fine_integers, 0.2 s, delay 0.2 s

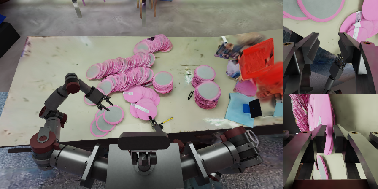R 364 -54 46, 85 32 -42, -39 -14 -91, 12. L 392 235 208, -6 -45 -89, 79 -57 23, 33. Camera -160 1 1267, 52 1 -85, -2 -100 -2
36438,-5417,4563,-17098,11942,-7611,1151,39240,23492,20770,24566,11901,-3575,3304

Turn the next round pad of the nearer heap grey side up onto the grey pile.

36188,-5200,8781,-16805,10930,-8103,0,39773,19636,24956,24457,13885,-5371,3427
